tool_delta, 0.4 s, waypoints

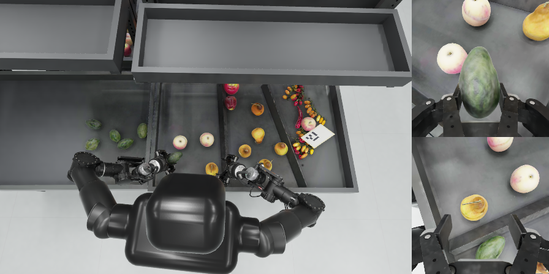R 93 1210 232, -49 82 30, 36 -12 93, 77. L -161 1261 282, 39 83 39, 49 18 -85, 52. Camera 1406, 2 95 31, 100 -2 0

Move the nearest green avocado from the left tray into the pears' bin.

R565502510508501459506 L591559521481506545459
